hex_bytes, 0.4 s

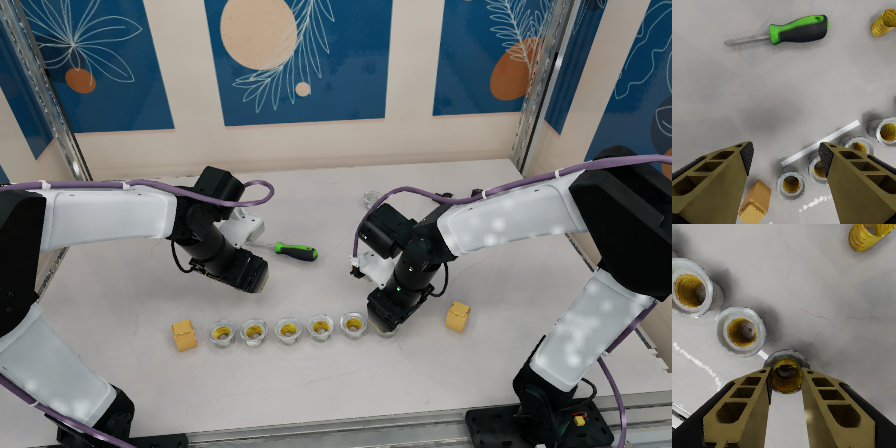R 90 637 512, -19 96 19, 69 -1 72, 26. L -177 592 565, 17 91 37, 91 0 -42, 68. Camera 676, 0 64 77, 100 0 0

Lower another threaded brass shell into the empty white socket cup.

8038097FD7F18147FB8E8800800800800800800440
